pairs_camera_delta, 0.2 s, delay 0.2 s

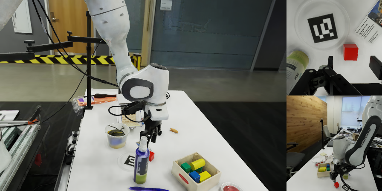R 26 210 837, -9 91 40, 52 -30 80, 67. Camera 607, 9 -91 -41

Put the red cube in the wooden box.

position x=+5 y=+1 z=+3 rotation rx=+0.2 ry=+0.3 rz=+0.1 grip=-1
